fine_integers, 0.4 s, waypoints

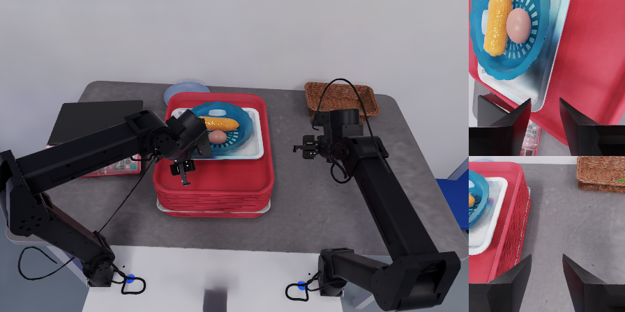R 296 -256 231, 70 11 -71, 11 -99 -5, 40. L 263 106 206, 55 -5 -83, -81 -28 -52, 35. Camera -273 -23 840, 65 -1 -76, 3 -100 4
29640,-25578,23111,-28209,-1249,-11606,3961,26315,10583,20617,-21847,16566,-7036,3529

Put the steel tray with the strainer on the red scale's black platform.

30557,-25230,24558,-29005,-1895,-10529,3668,27841,8071,18503,-19749,18253,-4944,3008
